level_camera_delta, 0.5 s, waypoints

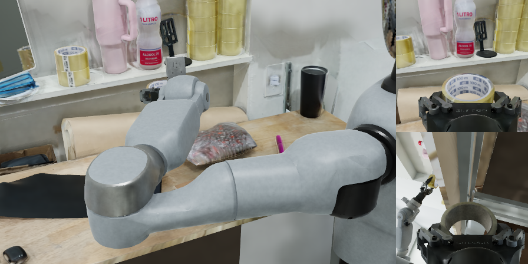R 444 820 1054, -98 -15 13, -11 96 24, 95. L -89 506 1187, -21 34 92, 98 0 22, 91. Camera 739, 0 46 89, 100 0 0

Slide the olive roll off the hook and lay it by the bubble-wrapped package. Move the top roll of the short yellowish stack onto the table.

R504375489540478488482 L667595464499532500486
